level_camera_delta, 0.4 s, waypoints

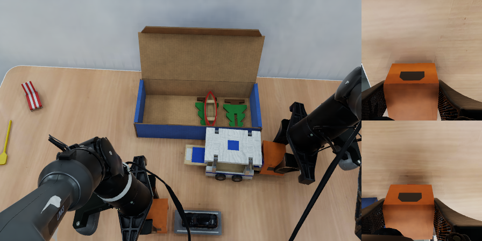R 201 602 317, -31 95 2, -9 0 -100, 53. L -56 620 207, 31 95 0, 3 -1 100, 54. Camera 655, 0 83 56, 100 0 0

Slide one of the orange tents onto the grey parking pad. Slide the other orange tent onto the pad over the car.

R500500499501500500459 L500505496498500500516
